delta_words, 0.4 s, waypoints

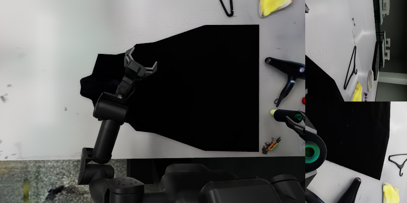R 726 756 -71, -27 71 65, 92 -1 39, 59. L 40 766 210, 49 27 83, 86 1 -51, 107. Camera 968, 9 100 0, 100 -9 0

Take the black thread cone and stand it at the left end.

R left 152 down 12 away 56 ccw 14 close 41 L right 41 down 20 near 45 cw 15
